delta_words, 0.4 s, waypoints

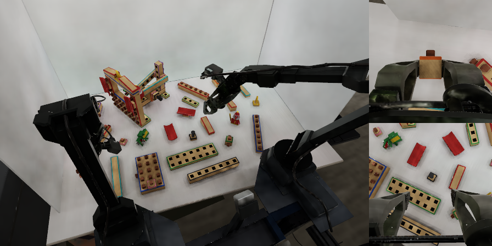R 98 585 572, -39 88 26, 70 11 70, 64. L -392 729 394, -45 87 -22, -42 2 91, 31. Camera 828, -1 76 65, 100 1 0

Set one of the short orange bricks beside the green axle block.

R left 37 up 44 near 1 tipnear 29 cw 33 tipleft 19 close 14 L right 71 up 66 tipaway 12 ccw 38 tipright 10 close 31
